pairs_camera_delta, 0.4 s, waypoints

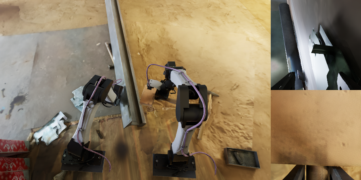R 128 38 960, -34 48 81, 32 -75 58, 25. L -269 20 1139, -81 -26 52, 24 67 70, 44. Camera 1023, 0 -53 -85

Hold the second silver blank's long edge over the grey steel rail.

R: position x=-9 y=+3 z=-18 rotation rx=-1.6 ry=-4.7 rz=-2.3 grip=-25 | L: position x=+0 y=+0 z=+0 rotation rx=+0.1 ry=+0.2 rz=+0.3 grip=+1
